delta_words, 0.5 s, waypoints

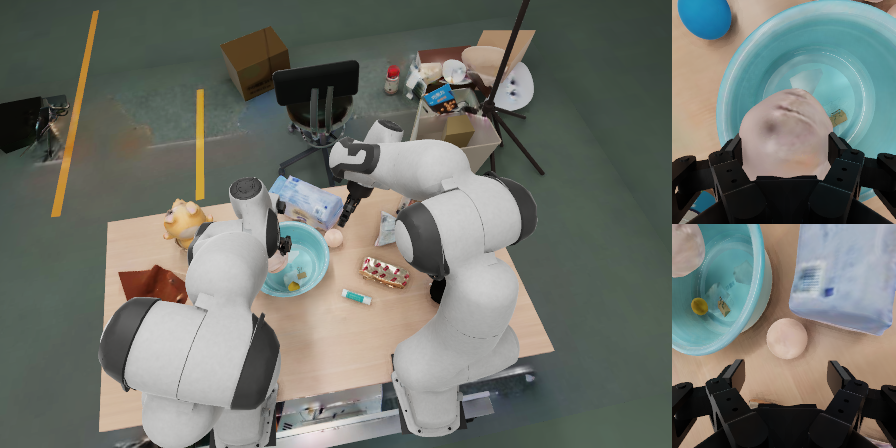R 18 1054 581, -34 89 -30, 31 40 86, 74. L -201 1041 464, 0 100 0, 98 0 -19, 68. Camera 1179, -1 89 47, 100 1 0

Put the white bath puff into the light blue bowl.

R left 28 down 60 near 18 open 1 L right 3 down 49 close 40
